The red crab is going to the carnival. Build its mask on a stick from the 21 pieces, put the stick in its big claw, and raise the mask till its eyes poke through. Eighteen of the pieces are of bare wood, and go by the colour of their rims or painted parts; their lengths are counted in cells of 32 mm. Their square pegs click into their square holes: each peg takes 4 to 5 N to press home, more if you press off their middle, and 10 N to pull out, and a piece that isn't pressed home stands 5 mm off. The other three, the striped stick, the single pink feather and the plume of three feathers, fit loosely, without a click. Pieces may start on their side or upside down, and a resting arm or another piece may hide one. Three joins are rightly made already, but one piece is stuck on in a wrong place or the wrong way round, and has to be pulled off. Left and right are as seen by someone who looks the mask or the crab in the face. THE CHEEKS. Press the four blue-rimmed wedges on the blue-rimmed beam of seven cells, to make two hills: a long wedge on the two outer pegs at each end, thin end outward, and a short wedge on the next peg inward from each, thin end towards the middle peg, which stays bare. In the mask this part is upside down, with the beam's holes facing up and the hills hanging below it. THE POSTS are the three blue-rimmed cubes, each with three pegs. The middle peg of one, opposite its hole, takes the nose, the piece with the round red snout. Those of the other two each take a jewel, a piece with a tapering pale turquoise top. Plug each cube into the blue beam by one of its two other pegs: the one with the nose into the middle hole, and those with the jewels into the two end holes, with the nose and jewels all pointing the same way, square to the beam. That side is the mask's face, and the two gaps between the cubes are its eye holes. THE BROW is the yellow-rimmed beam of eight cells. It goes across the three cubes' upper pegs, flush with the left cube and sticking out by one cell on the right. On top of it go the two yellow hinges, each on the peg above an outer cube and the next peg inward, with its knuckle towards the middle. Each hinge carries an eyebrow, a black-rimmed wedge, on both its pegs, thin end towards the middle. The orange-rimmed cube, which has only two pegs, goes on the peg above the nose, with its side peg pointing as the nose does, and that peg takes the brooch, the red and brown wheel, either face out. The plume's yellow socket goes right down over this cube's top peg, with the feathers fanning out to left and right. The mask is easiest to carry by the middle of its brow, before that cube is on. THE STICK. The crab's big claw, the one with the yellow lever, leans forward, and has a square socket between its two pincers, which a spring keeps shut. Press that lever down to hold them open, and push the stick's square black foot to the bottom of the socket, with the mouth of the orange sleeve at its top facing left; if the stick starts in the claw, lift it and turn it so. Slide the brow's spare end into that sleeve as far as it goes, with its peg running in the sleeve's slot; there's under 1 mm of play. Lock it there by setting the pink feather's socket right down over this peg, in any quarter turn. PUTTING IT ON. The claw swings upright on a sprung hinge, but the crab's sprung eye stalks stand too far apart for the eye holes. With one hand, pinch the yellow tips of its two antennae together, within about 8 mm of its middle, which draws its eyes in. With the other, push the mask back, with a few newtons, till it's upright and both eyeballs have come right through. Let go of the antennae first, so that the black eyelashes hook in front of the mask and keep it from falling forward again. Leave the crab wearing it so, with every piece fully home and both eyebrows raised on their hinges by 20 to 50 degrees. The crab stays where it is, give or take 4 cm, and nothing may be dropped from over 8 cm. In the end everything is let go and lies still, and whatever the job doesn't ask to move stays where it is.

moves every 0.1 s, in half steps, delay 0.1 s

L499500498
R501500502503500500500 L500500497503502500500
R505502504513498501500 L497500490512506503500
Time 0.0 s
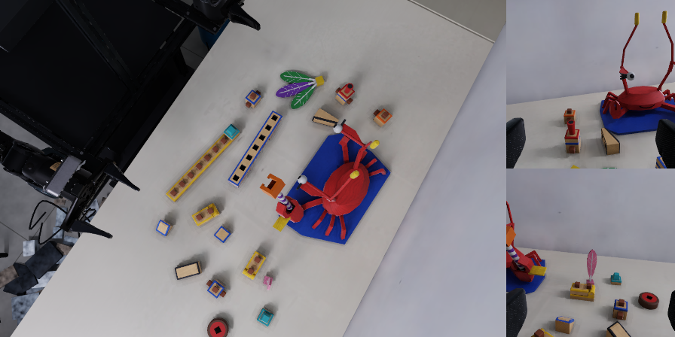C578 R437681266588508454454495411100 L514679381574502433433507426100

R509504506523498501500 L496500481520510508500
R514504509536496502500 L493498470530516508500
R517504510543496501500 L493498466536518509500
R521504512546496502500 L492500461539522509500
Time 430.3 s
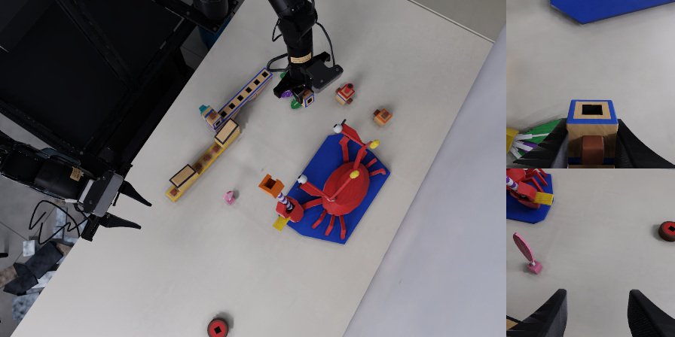C578 R446684265571562467459498409042 L535715344519593470422496437031

R503484500498500494500 L422484549518494519490
R503484498498500494500 L421486552521492519490
R503484500498500494500 L422486553524490520490
R503484500498500494500 L426486555526490519490
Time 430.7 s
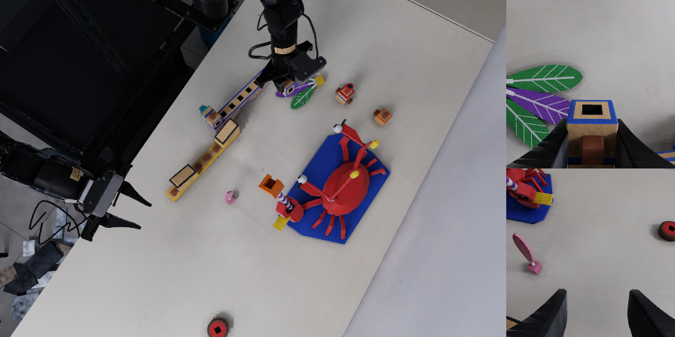C578 R446684265571562467459498409042 L522712350510597478424494435031

R503484500498500494500 L452490542520492510490
R504484499498500494500 L459490542519492509490
R504484499498500494500 L463492541517492507490
R503484500496500495500 L464492543519492509490
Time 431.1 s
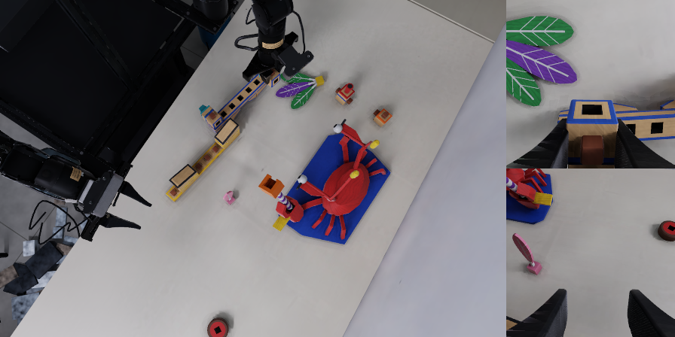C578 R446684265571562467458498409042 L513710356504599488428495431031

R503484500496498495500 L468492541517492507490
R503484498498500494500 L476494532516494506490
R503484498496498495500 L484502529512496503490
R503484500498500494500 L491506526511496502490
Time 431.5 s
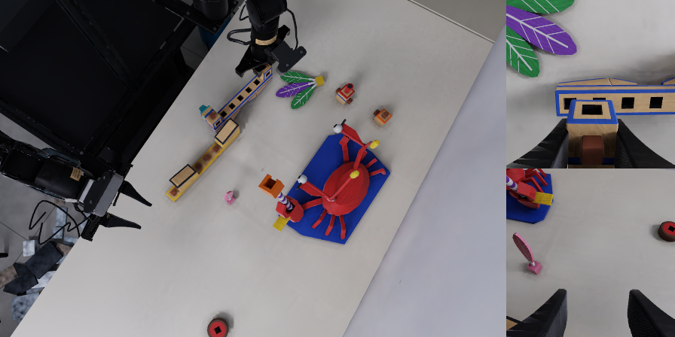C578 R446684265571562467459498409042 L508709360501600495430497429031

R503484500498500494500 L494510526510496500490
R503484500498500494500 L496508522508496501490
R503484498498500494500 L501510519506498501490
R504484499498500494500 L505510514
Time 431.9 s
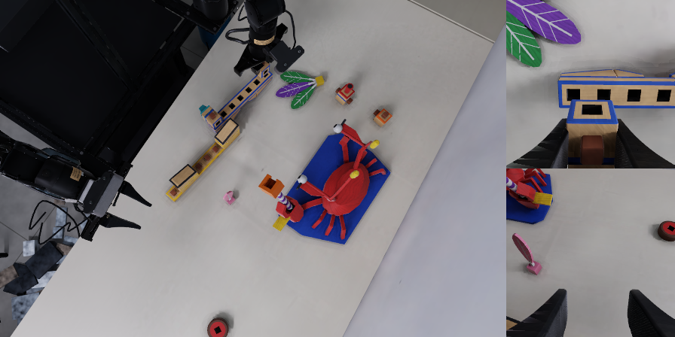C578 R446684265571562466458498409042 L508711362500600497431498428031

R503484500498498494500 L507512513
R503484500498500494500 L505508511
R503484500498498494500 L507508510
R503484500498500494500 L507506510
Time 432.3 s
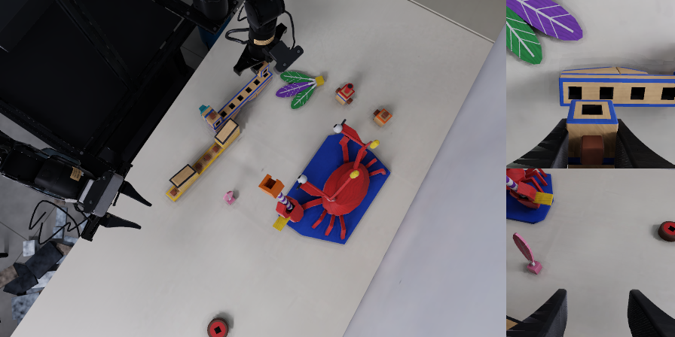C578 R446684265571562467459498409042 L507712363500600498430498428031

R503484500496498495500 L507504510
R503484500498500494500 L506504508
R503484500498500494500 L504504509
R503484500498500494500 L504504509
